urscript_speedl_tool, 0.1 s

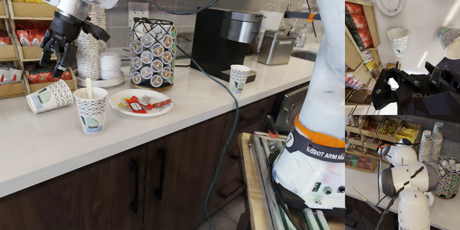R -331 227 640, -36 90 -23, 71 10 -70, 88. Camera 369, 4 46 89, 100 -9 0

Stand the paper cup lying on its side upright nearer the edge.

speedl(in_tool([0.062, -0.032, 0.062, 0.00, 0.00, 0.00]), a=5)
rq_move(1)
